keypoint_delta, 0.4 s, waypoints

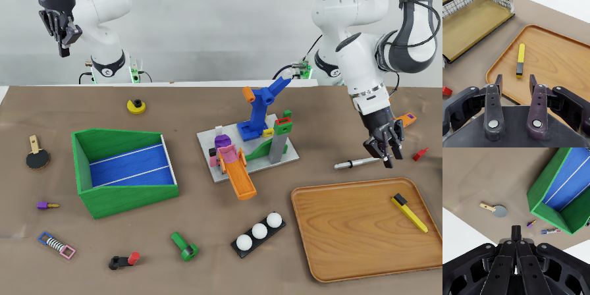R -365 557 671, -16 97 -20, 78 0 -63, 0. L 482 774 515, 46 68 -58, -78 0 -62, 42. Camera 896, 2 82 58, 100 -2 0

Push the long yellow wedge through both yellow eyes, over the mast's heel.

R500500500503500497496500503 L529550465474509500489508494
